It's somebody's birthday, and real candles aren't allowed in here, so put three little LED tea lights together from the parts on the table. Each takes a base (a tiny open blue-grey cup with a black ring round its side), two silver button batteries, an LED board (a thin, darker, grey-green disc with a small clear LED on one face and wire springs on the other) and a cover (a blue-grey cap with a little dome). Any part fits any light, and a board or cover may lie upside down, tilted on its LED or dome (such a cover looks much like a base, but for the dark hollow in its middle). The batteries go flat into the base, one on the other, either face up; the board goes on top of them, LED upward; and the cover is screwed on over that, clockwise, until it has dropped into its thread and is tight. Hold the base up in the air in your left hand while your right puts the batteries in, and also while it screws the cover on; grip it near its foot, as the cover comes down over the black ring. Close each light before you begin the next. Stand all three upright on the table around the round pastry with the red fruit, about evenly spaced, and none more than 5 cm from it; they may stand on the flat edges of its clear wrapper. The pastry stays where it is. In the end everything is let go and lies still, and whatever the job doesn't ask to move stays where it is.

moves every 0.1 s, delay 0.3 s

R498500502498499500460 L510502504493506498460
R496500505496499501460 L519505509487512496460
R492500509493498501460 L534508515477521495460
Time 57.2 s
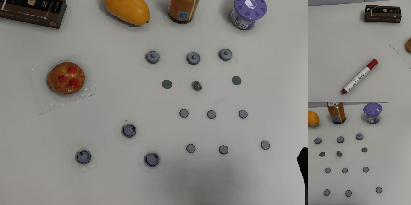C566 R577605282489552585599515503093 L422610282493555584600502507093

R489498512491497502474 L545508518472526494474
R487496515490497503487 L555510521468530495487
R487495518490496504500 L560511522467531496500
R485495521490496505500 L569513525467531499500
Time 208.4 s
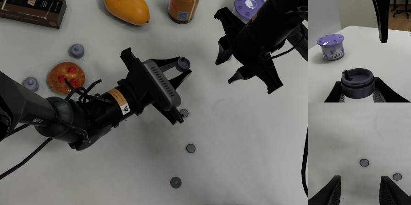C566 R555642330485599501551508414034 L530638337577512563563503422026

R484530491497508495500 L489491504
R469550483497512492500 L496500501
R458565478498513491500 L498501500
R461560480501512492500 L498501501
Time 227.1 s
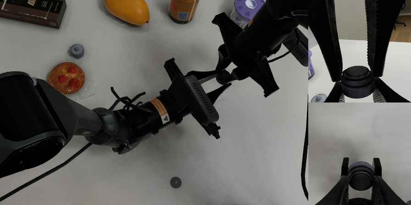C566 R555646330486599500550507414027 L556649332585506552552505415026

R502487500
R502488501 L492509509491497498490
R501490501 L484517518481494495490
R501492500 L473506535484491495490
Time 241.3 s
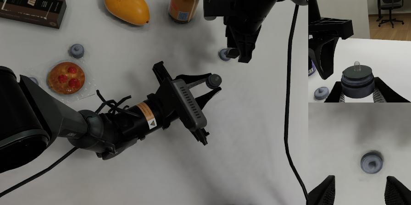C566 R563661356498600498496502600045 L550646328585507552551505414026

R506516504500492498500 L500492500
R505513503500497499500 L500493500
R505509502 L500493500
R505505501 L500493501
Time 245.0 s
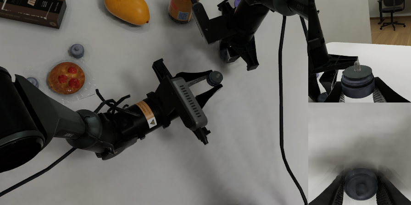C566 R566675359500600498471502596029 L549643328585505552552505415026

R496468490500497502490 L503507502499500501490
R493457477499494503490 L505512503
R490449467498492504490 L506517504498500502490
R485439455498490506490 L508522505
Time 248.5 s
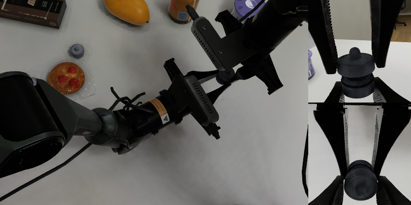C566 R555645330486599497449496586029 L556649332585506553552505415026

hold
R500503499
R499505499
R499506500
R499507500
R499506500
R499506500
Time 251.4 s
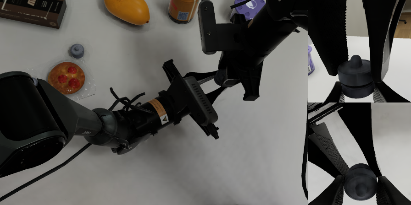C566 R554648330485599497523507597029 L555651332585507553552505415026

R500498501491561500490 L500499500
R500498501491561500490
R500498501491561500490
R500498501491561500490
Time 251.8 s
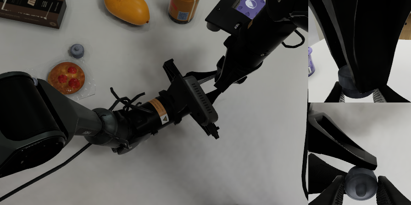C566 R554648331484599497579515559029 L556651332585507553553505415026

R501498502491561500490
R501498501491561500490
R501497501494541500490
R501497502497522500490
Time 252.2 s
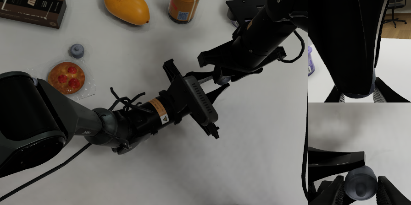C566 R554649331484599498599517502029 L555651332585507553553505415026

R501497502500507500490 L500498499
R501497501
R501497501
R501497502
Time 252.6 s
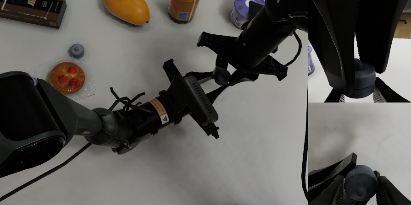C566 R554649331484599498593515467029 L555651332585508553553505415026

R501497501
R501498501
R501498501
hold
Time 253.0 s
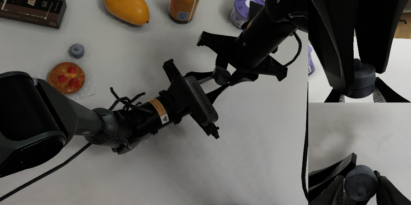C566 R554649331484599498593515466029 L555651332585507553553505415026

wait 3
R500500501497521500490
R500500501493542500490
R500500501491558500490
R500500501490564500490
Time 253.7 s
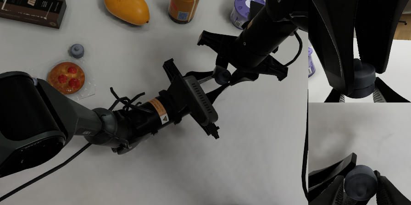C566 R554648331483599499591515462029 L555650332585507553553505415026

R501500502489571501490
R501500503489575501490 L500500502
R500500503492554501490 L500500502
R500500503496533501490 L499500502
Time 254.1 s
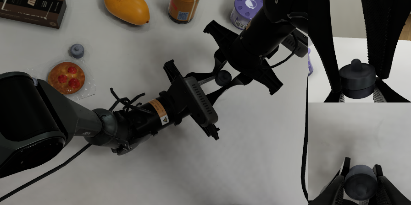C566 R555648330486599499548506413029 L556650331585507552552504415026

R500500504498518501490 L499501503
R500500504499511501490 L499501503
R500499504499510501490 L499500503
R500499504499509501490 L499500503
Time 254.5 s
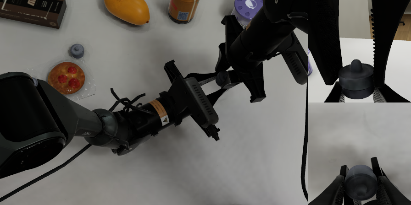C566 R555648330486599499520502402029 L556650331585507552552505414026

R500500503499508501490 L499501502
R500500503500507501490 L500501502
R500500502500505501490
R500500502500504501490
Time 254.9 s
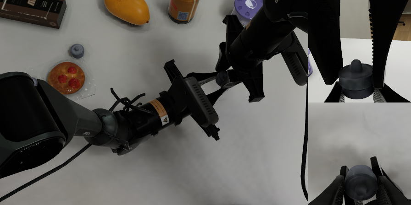C566 R555648330486599499516501401029 L556650331585506552552505415026

hold
hold
hold
hold
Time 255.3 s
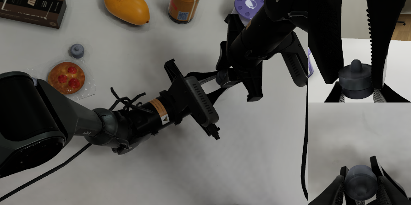C566 R555648330486599499513501401029 L556650332585507552552505415026

R500498501 L499501500500500500514
R500496501 L499501500500500500514
R500496500 L499502500500500500510
R500495498501489499490 L500504497
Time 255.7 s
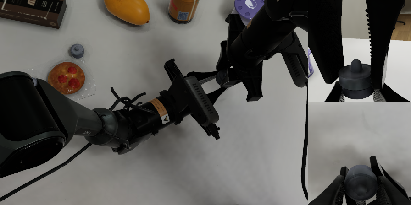C566 R555648330485599499509501400029 L556650332585506552552505415028

R501492497501487498490 L495505494499501501513
R501488496501486498490 L490505491499501501513
R501489495501486498490 L476506487492500508506
R502491493501486498490 L465512484485498516500
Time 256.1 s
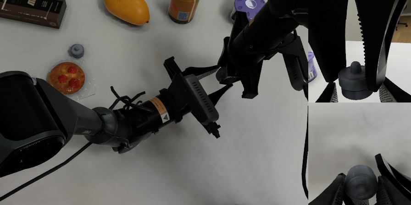C566 R555647332484599501499501400029 L555646332585502553553506415047

R502493492500486498490 L444511478476496524500
R502493492500486498490 L427511474470493528500
R501494492500486498490 L415510471468491528500
R501494492500485498490 L410509471468489526500
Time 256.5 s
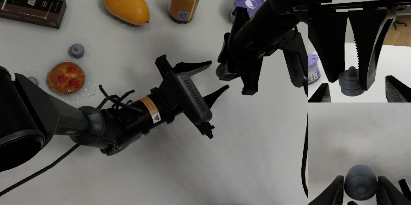C566 R555646333483599502499502400029 L544640327582518554554502416050

R491499493500475497490 L407508471469489522500
R480504495499465496490 L406507470470488519500
R462512496499452496490 L406506468472488516500
R450519495498442496490 L407504467473488514500
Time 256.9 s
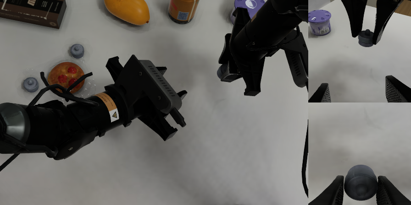C566 R555645332484599500505501400029 L522634320572546553563492422050

R440522494499437498490 L408503465475487512500
R436522494501435499490 L409502463477487511500
R433521494503435500490 L410501462481486509500
R431520494505435501490 L411500461484485508500
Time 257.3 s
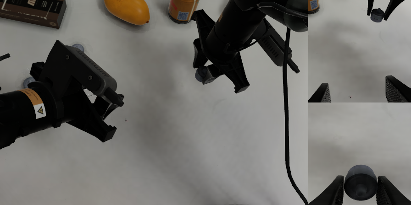C566 R536650331489599491562499421029 L490626311558564549575480437050

R430520494507435501490 L412500460490482508500
R430520494508435501490 L414499459494481508500
R432520494509435500490 L414499459501476510500
R434520494510435500490 L415499458505472511500
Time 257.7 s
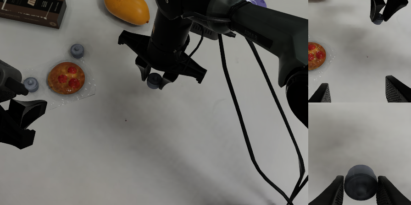C566 R515656329493599490595504469029 L465618303549569554585477452050

R450517495510445498490 L422500460508469513500
R464514497508454497490 L427502463510466515500
R482509499505471497490 L446504468507472514500
R493505500503483498490 L459505475504478512500
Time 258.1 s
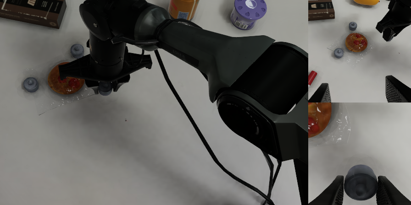C566 R493662327495600496594506534029 L437610292525560576597487479050

R499515500502491498490 L476509484499487507500
R500526501501493499490 L488512491495494504500
R500527501501494499490 L494514495493497502500
R500523501501494499490 L497515497492498501500
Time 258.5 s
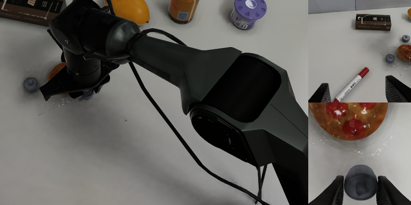C566 R488664327497600499585503552029 L423606283496549587600500505050

R500515501501494500490 L497515497492499501500
R500510502502494500490 L498515497492499500500
R500507502502494500490 L498513498493499500500
R500506501501494500490 L499510499495499500500
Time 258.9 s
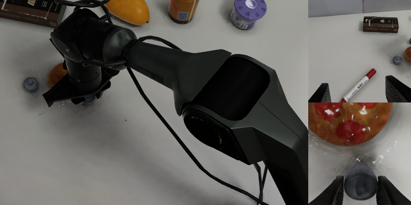C566 R488671326499600498585502552029 L422607283494549587600501506050

R500505501501494500490 L499508500496500500500
R500505501501494499490 L500505500
R500505501501494499490 L500502501
R500504501501495500490
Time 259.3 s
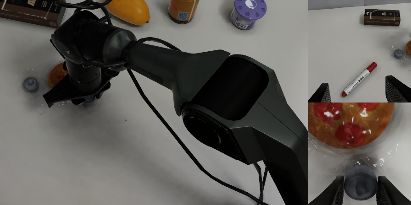C566 R488671326498600498585503553029 L422609282493553584600502507050

R500502501501497500490
hold
hold
hold
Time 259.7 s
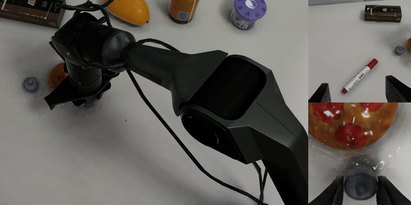C566 R488672326498600499583502556029 L422610282493554584600502507050

hold
R500500500500500500514
R500499500500500500514
R500499500500500500509
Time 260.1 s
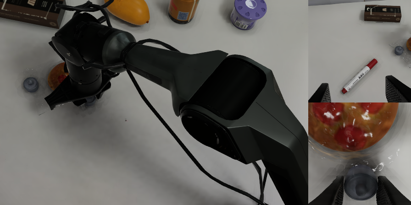C566 R489672327499600499583502556029 L422610282493554584600502507050

hold
R500495500
R500492500
R501481500
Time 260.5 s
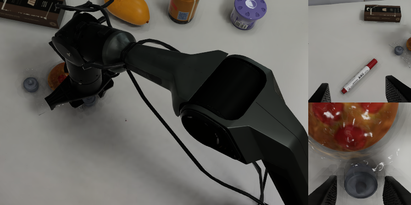C566 R488672327498600499583502556041 L422610282493554584600502507050

R500471500
R511464494498503502500
R522461488496505505500
R539457477494509507500
R551454471492512509500
R557453469494514510500
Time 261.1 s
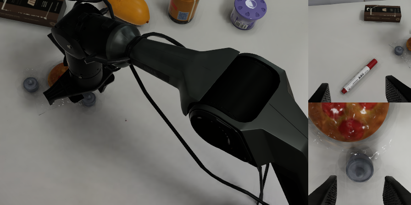C566 R491663325497600499583503556041 L422610282493554584600502507050

R558453469496514511500
R558456468499514511500
R559457468501515511500
R560458468505515511500
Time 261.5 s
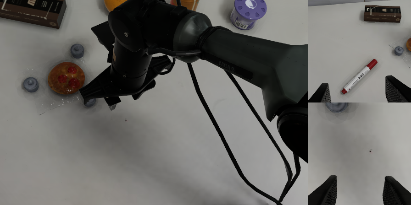C566 R511647315488599493589514543041 L422610282493554584600502507050

R560458468509515512500
R560460467514515512500
R560461467519515511500
R560463468525515509500
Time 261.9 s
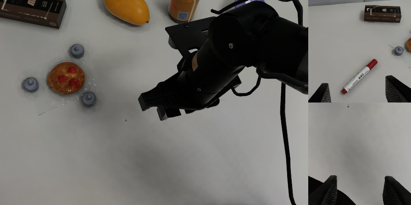C566 R532632305476597501593522529041 L422610282493554584600502507050

R560465468529516507500
R557470470532516502500
R553474472533516499500
R549476475533517497500
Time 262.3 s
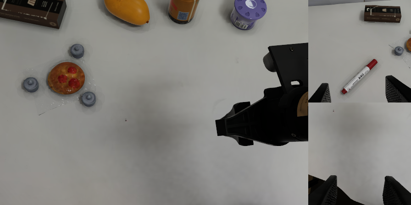C566 R555616293467586539594528519041 L422610282493554584600502507050

R545479477533518495500
R535485480527515494500
R526489484521513494500
R515495491511508496500
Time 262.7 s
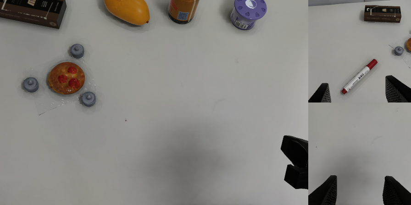C566 R571607285479562575597520510041 L422610282493554584600502507050

R507499496504504498500
R502501498
R501501499
hold
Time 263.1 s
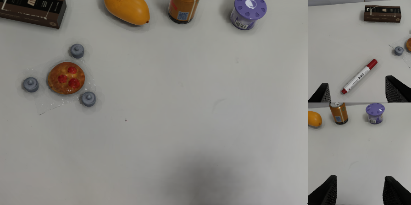C566 R576605282488551585599516504041 L422610282493554584600502507050

hold
hold
hold
hold
hold
